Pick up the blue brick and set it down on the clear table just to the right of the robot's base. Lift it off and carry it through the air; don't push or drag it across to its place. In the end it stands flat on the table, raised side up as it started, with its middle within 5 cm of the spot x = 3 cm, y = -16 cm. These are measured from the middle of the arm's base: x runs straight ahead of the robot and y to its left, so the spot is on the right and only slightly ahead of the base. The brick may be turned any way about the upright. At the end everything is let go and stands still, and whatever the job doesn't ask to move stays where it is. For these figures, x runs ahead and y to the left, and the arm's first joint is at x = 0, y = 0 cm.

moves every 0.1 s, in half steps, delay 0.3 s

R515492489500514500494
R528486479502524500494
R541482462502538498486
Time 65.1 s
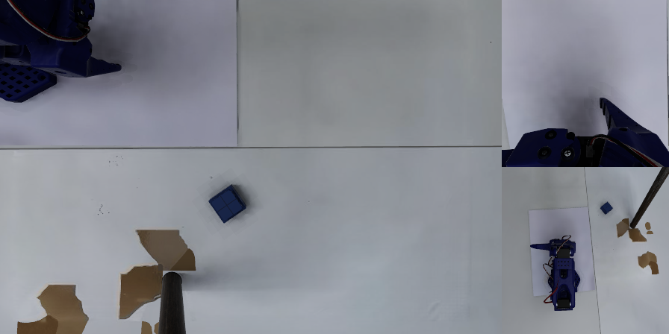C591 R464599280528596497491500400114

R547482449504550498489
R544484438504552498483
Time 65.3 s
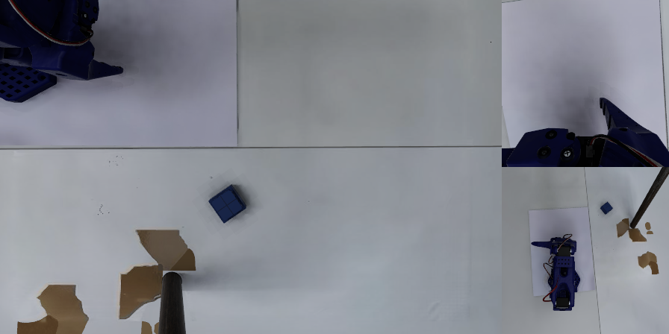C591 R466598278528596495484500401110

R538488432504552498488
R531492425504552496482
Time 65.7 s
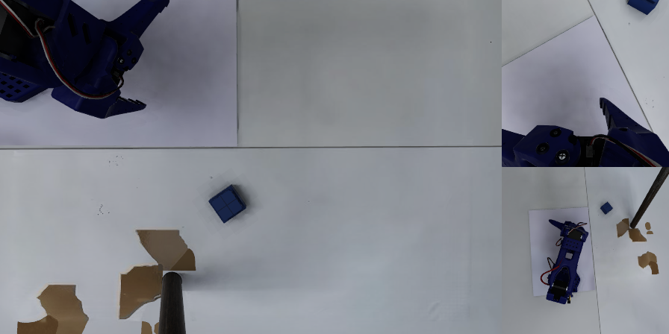C591 R475594266526596488449503414092

R515498426502544496489
R506500459502522498493
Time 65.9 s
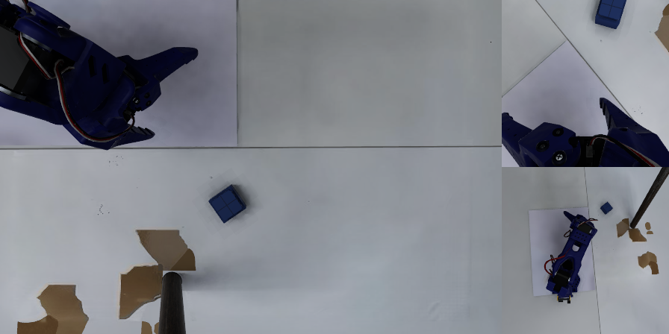C591 R478593258525596484433505426082

R503502492
R502504504
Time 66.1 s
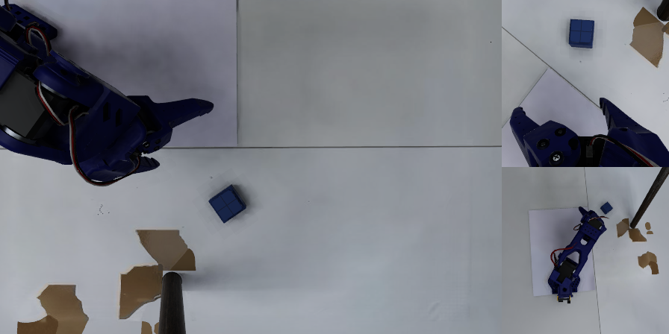C591 R479592249523595481420507440072

R502504502
R500502504
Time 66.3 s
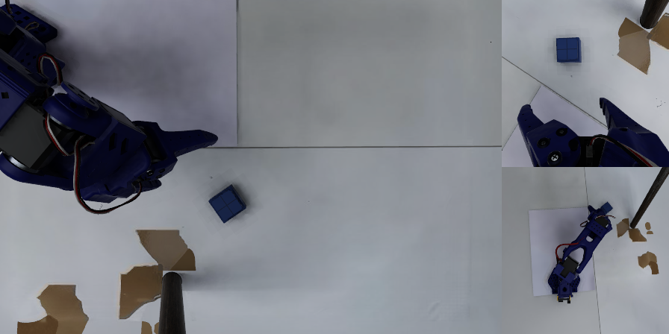C591 R480592246523595479417508445068

R502502504
R500504504
R500504504
R500504504
R502504502
R502504502
hold
R500502504
R515502491502498502500
R532504477505498506500
R543508466507498507495
R547510461507498509495
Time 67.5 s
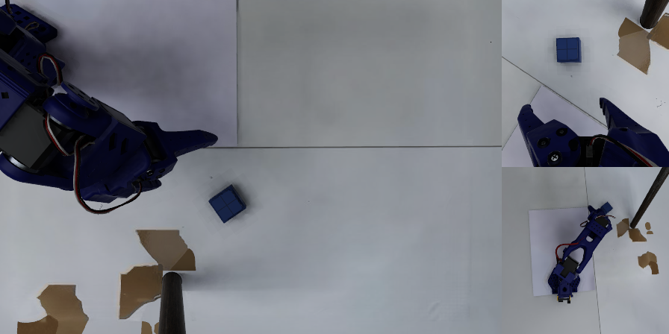C591 R481592245523595479417508445068

R538526472507496507495
R529540483505494506500
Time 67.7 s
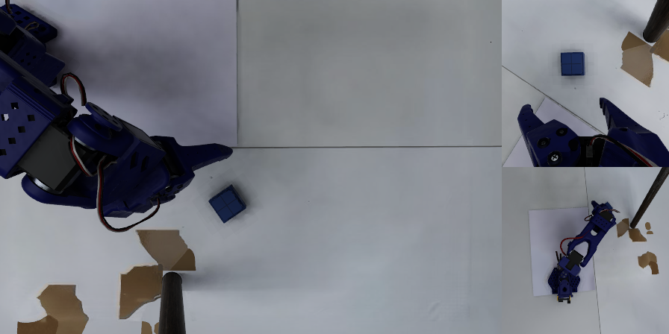C591 R485592241522595480417508445067

R516540495505496506500
R508530501
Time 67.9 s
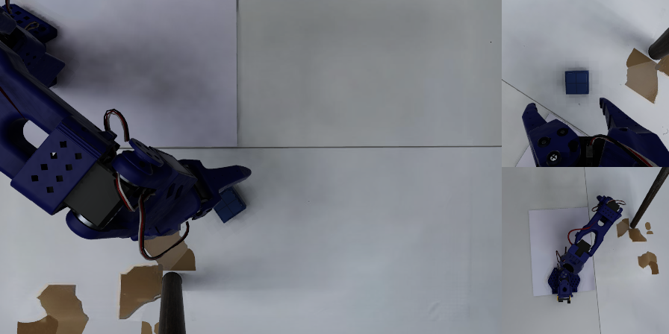C591 R489593237519596482416507446064

R506522503500496500490
R505518506500494500490
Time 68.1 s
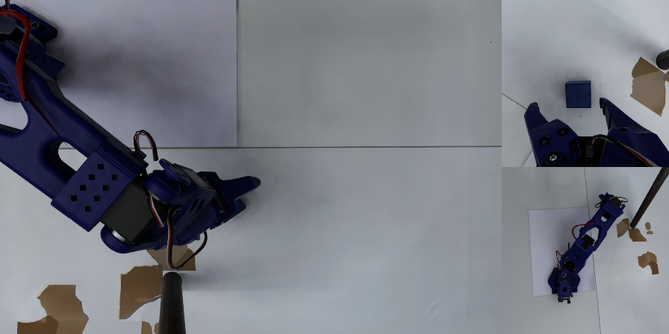C591 R491597236517597484416506446062

R503514508500494502460
R503510510502496504462
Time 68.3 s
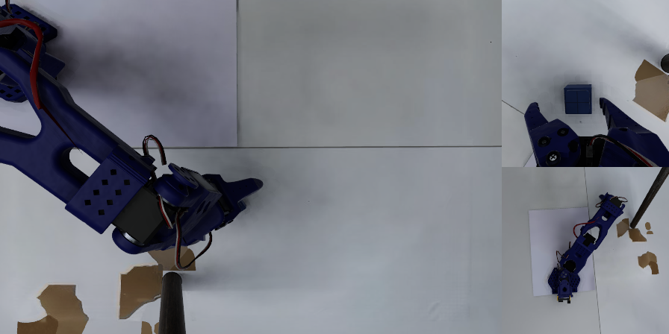C591 R492599235517597484416506446060

R503508510502496502474
R503510510502496504486
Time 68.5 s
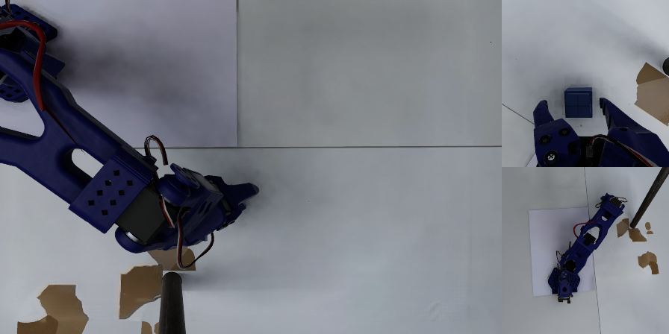C591 R492600235518597483416506446048

R499492510502496502486
R493478513502496504487
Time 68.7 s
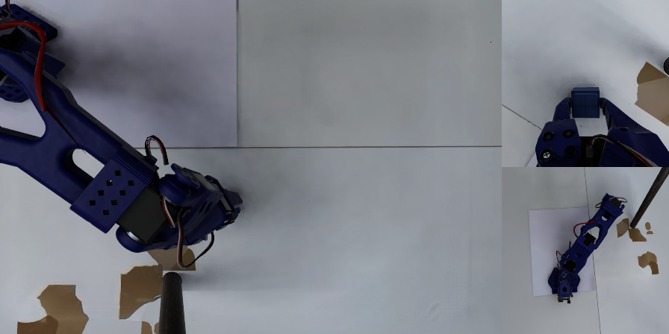C591 R492600235518597484416506446030

R472468525
R451466535502500502490
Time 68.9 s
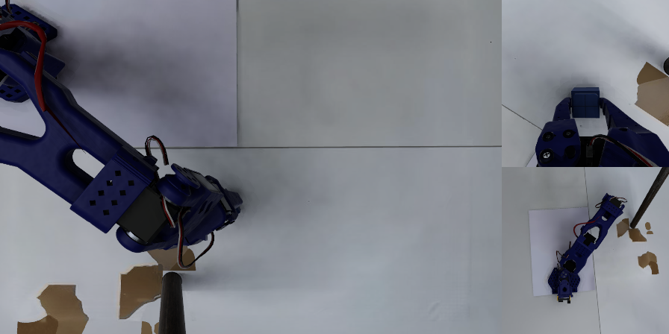C591 R492600235518597484416506446030

R441480540502504504490
R441492538502504504490
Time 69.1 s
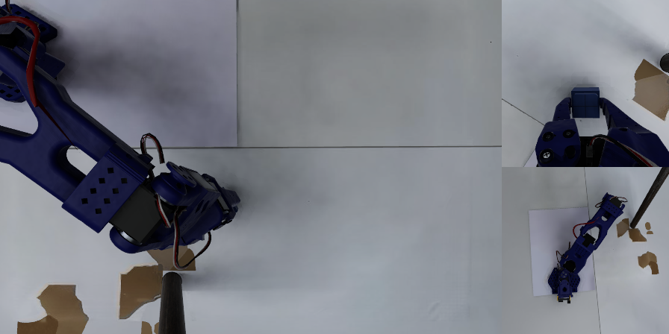C591 R491597236518597484416506446030

R466502523
R493506509
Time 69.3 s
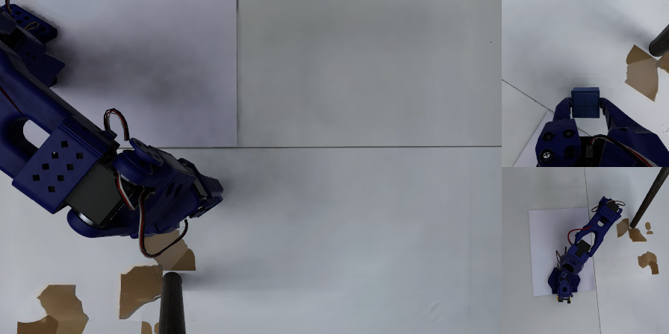C591 R486593240518597483416506446030

R500504504
R500506504
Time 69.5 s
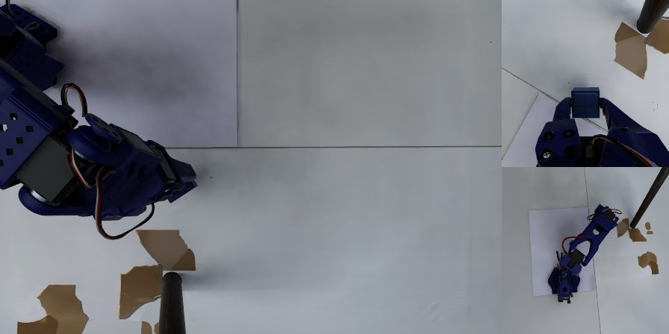C591 R481592243517597484415506448030

R500506504
R500504504
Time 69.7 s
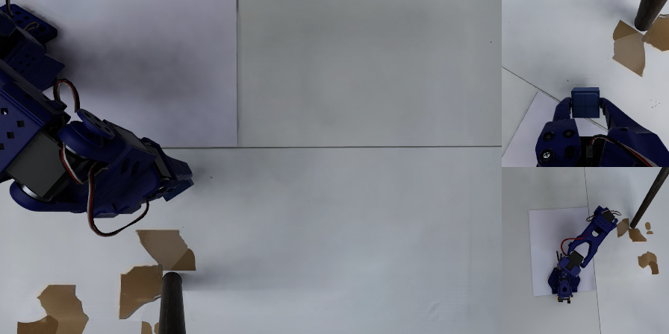C591 R480592243517597484415506448030

R500504504
R500506504
R500506504
R500504504
R500504504
R500506504
R500506504
R478502496502508502490
R456500486502520502490
R426500481502536502490
R404498481502548502490
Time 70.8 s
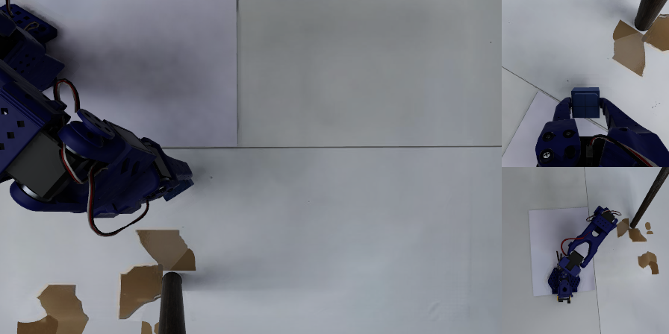C591 R479592243516597484414506450030

R398500487502554500490
R399504497504556502490
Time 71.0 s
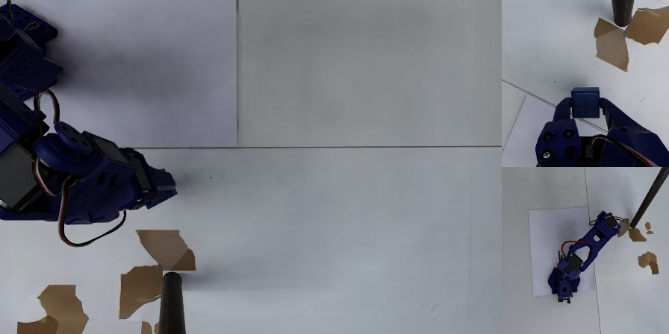C591 R473591240515597482409506460030

R406516507504554502490
R415528512504550502490
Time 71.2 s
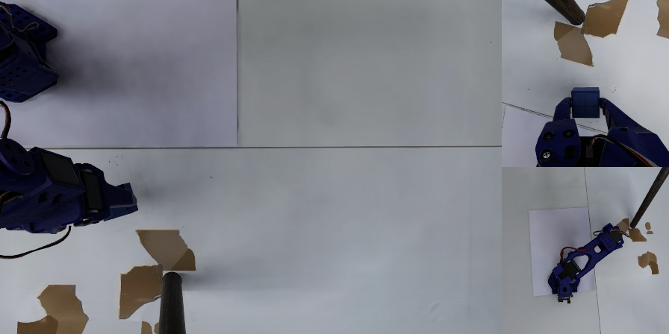C591 R463590237512597478402507479030

R449538511504530502490
R480544506502512500490
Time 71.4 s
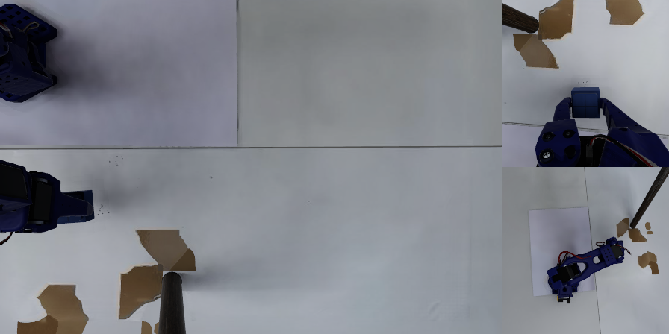C591 R452591237506597476400507501030

R495538507
R499532508
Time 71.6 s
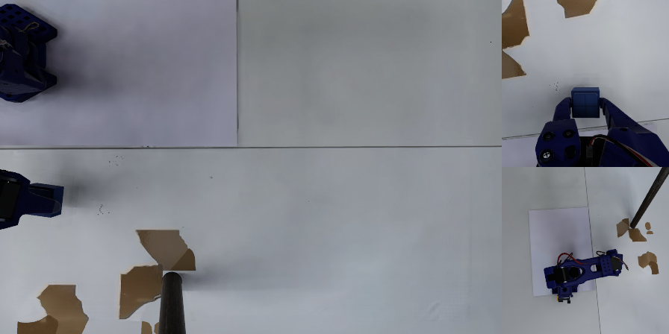C591 R443594238502597477402506519030

R500522504
R501518506
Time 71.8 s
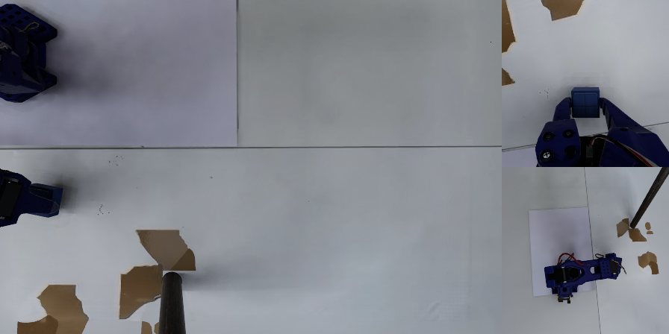C591 R442597237501597476403507522030

R500512504502498500525
R501510508504498500525
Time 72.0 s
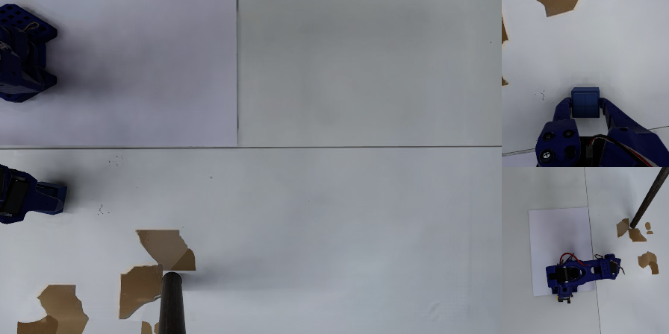C591 R442600238501597476403507523030

R499508508504500500519
R496504504
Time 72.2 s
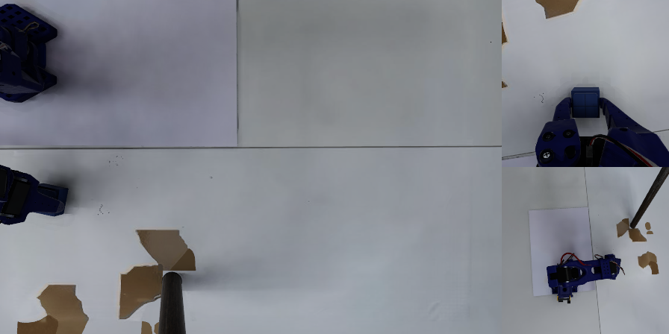C591 R441600237501597475403507523032

R501480508
R505456512
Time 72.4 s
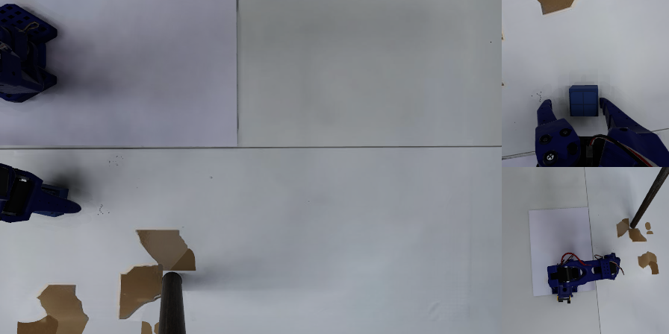C591 R441601238501597476403507523051

R538448525500470500500
R568452540500444502500
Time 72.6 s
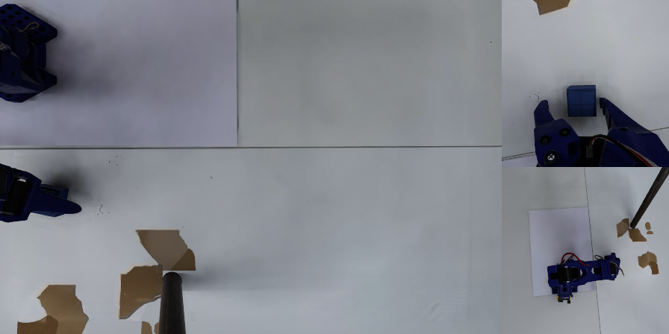C591 R441601238501597477403507525053

R570476544502438502500
R564494542500440502500
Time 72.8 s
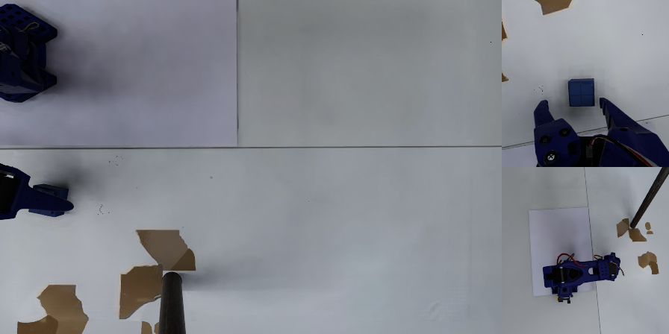C591 R442595240501597477402506521053

R535504529502464502500
R507506511504490502500
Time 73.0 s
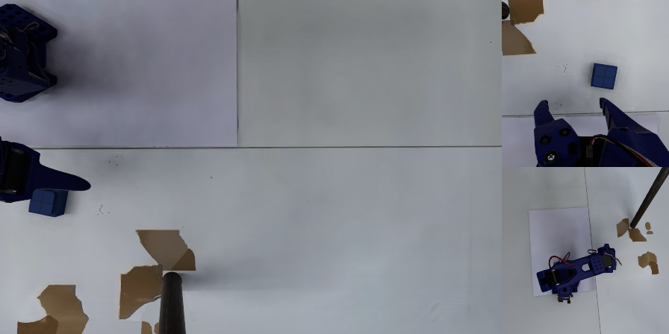C591 R449591244506597477400506501053

R501504506
R501504506
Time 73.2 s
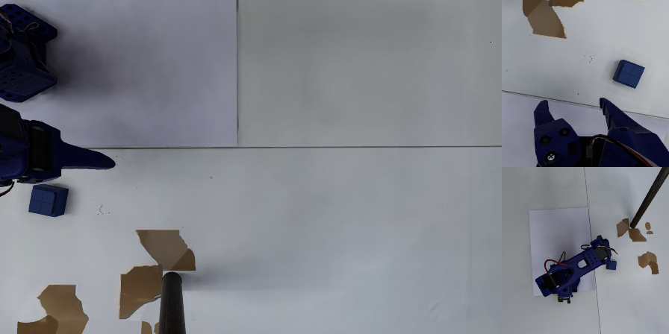C591 R456590247511597477402507483053

R501504506
R501504506
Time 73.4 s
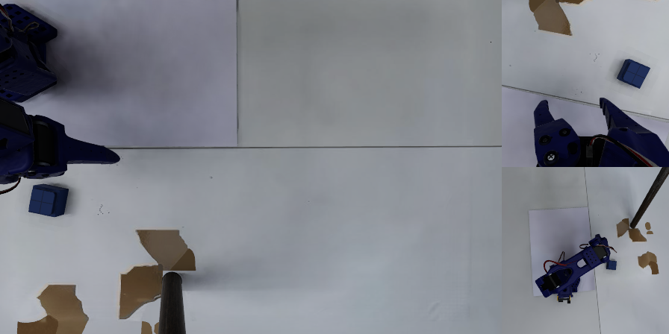C591 R456590247511597478402507481053

R501504506
R501504506
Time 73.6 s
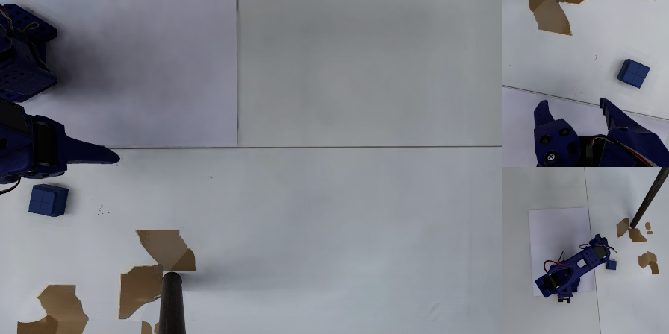C591 R456590247511597478402507481053

R499504506
R499504506
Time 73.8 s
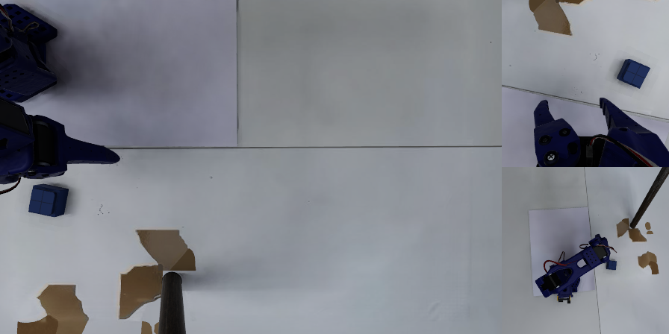C591 R456590247511597478402507481053

R501506506
R501504506
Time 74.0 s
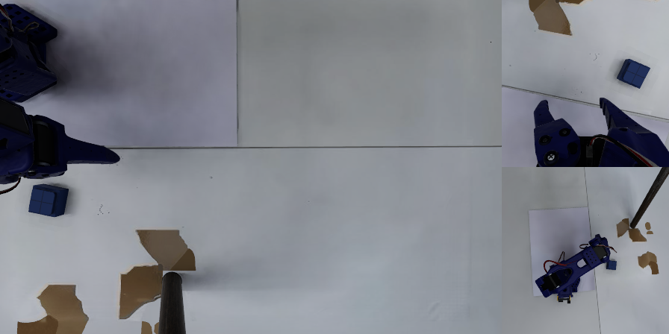C591 R456590247511597478402507481053

R501504506
R501504506
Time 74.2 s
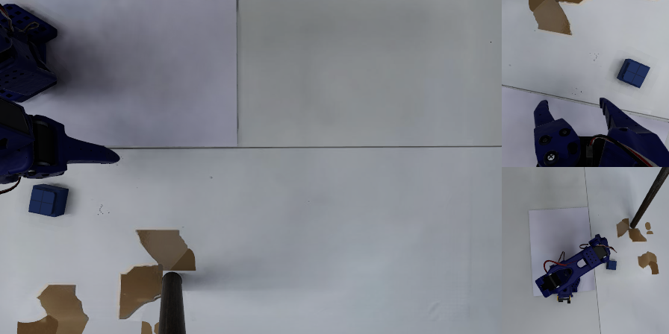C591 R456590247511597478402507481053

R500504504
R501504506
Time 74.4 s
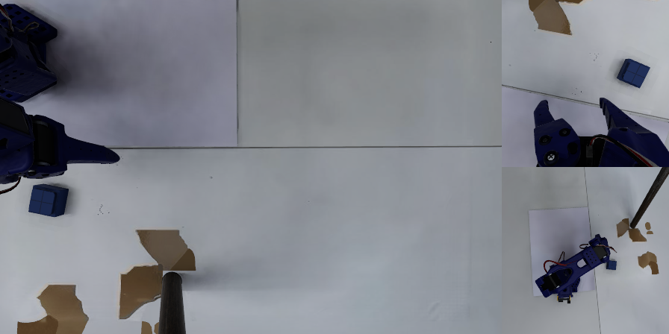C591 R456590247511597478402507481053

R501504506
R501506506
R501504506
R501504506
R500504504
R500504504
R500504504
done
